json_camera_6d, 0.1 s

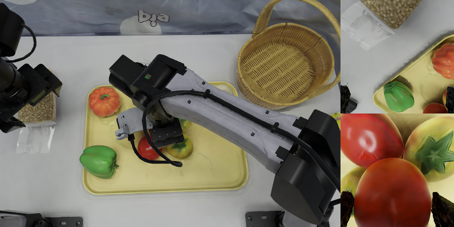R -17 32 653, 1 33 94, -29 -90 32, 76. L -286 -13 582, 0 32 95, 67 -70 24, 94. Camera 721, 1 -32 -95
{"right": {"position": [-0.017, 0.032, 0.653], "rotation": [-0.958, 0.276, -0.085, -0.288, -0.904, 0.316], "gripper": 0.076}, "left": {"position": [-0.286, -0.013, 0.582], "rotation": [-0.740, -0.637, 0.214, 0.672, -0.699, 0.242], "gripper": 0.094}}

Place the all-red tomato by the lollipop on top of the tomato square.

{"right": {"position": [-0.016, 0.032, 0.648], "rotation": [-0.957, 0.277, -0.085, -0.290, -0.903, 0.317], "gripper": 0.094}, "left": {"position": [-0.286, -0.013, 0.582], "rotation": [-0.741, -0.637, 0.213, 0.672, -0.700, 0.243], "gripper": 0.094}}
